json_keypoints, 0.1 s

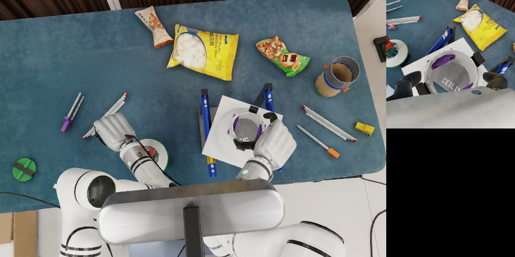R 364 -169 317, 54 36 -76, 56 -83 0, 91, tips -2 78 138, -10 158 146, -18 69 92, -34 75 80, -50 77 69. L 422 192 172, 8 13 -99, 92 36 12, 29, tips -1 97 120, 17 124 146, 21 69 88, 37 74 78, 53 78 69. Camera 199 -6 1119, 22 -3 -97, -11 -99 0
{"right": {"points": [299.3, -212.0, 409.0, 332.9, -123.2, 317.0, 394.7, -215.4, 317.5], "thumb": [-1.8, 77.8, 137.9], "index": [-10.4, 158.4, 145.7], "middle": [-17.9, 69.4, 92.4], "ring": [-34.4, 74.8, 80.5], "little": [-50.5, 76.9, 68.9]}, "left": {"points": [412.8, 176.4, 290.5, 445.1, 200.5, 174.8, 399.4, 182.5, 168.8], "thumb": [-1.2, 96.6, 119.6], "index": [16.6, 124.0, 145.9], "middle": [20.5, 68.8, 87.7], "ring": [37.1, 73.9, 77.9], "little": [53.2, 77.6, 69.1]}}

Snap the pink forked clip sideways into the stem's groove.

{"right": {"points": [299.3, -212.1, 409.2, 331.6, -121.4, 317.2, 396.0, -217.5, 317.7], "thumb": [-1.8, 78.0, 137.8], "index": [-10.4, 158.1, 145.7]}, "left": {"points": [417.9, 193.3, 272.7, 451.8, 214.2, 157.1, 407.9, 197.6, 150.9], "middle": [20.5, 68.8, 87.6]}}
